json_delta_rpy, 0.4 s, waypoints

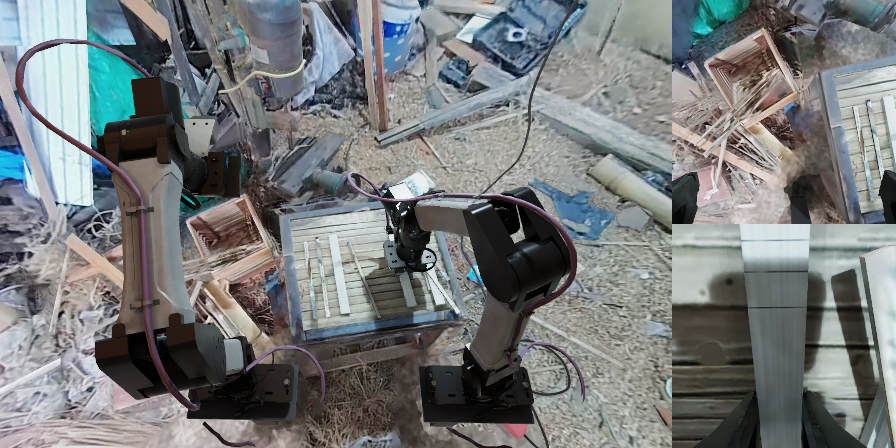R 259 -107 16, -2 2 -100, 17 -98 -2, 20. L 279 271 315, 46 -1 -89, -1 -100 0, 90. Camera -152 38 869, 53 1 -85, 1 -100 -1

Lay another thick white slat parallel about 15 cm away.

{"right": {"position": {"x": 4.0, "y": 0.7, "z": 3.3}, "rotation": {"roll": -0.3, "pitch": -0.8, "yaw": -0.1}, "grip": 0.08}, "left": {"position": {"x": -0.1, "y": 0.0, "z": 0.1}}}
